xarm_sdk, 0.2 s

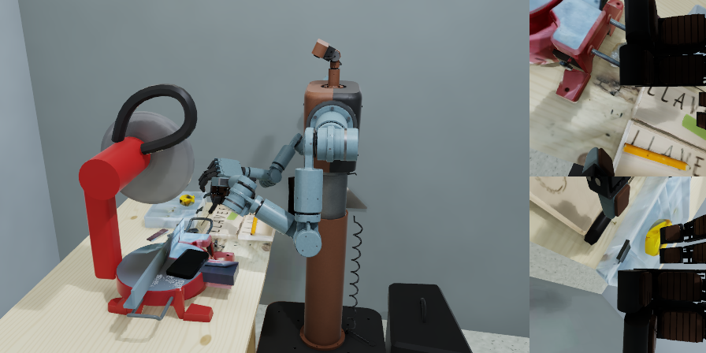R 480 -99 87, 43 -9 -90, -90 -9 -42, 59, tips -75 -68 112, -86 -137 118, -63 -148 116, -14 -82 62, 6 -92 53. L 330 180 137, -7 25 -97, 75 -63 -21, 122, tips -79 55 119, -107 191 103, -83 204 99, -12 82 61, 8 91 53. Camera -7 1768 850, 13 -93 -34, -99 -14 0
right.set_servo_cartesian([480.0, -98.6, 86.8, -154.7, -6.8, -87.8])
right.set_gripper_position(344)
right.move_thumb(-74.6, -68.1, 112.3)
right.move_index(-86.0, -136.5, 118.4)
right.move_middle(-62.7, -147.9, 115.8)
right.move_ring(-14.0, -81.5, 62.0)
right.move_little(5.5, -91.8, 53.0)
left.set_servo_cartesian([329.6, 180.3, 136.6, -167.5, -8.3, 48.1])
left.set_gripper_position(708)
left.move_thumb(-79.3, 54.6, 118.6)
left.move_index(-107.2, 190.9, 103.1)
left.move_middle(-82.7, 204.1, 98.7)
left.move_ring(-12.1, 82.4, 61.0)
left.move_little(8.4, 91.4, 52.9)

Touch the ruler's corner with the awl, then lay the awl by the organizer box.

right.set_servo_cartesian([463.8, -116.1, 126.6, -154.7, -5.8, -87.8])
right.set_gripper_position(593)
right.move_thumb(-76.0, -59.9, 117.4)
right.move_index(-98.8, -160.6, 117.2)
right.move_middle(-74.5, -172.1, 114.0)
right.move_ring(-14.0, -81.3, 61.6)
right.move_little(5.5, -91.8, 52.8)
left.set_gripper_position(711)
left.move_thumb(-79.2, 54.9, 118.5)
left.move_index(-106.7, 190.1, 103.6)
left.move_middle(-82.3, 203.2, 99.2)
left.move_little(8.4, 91.4, 52.8)
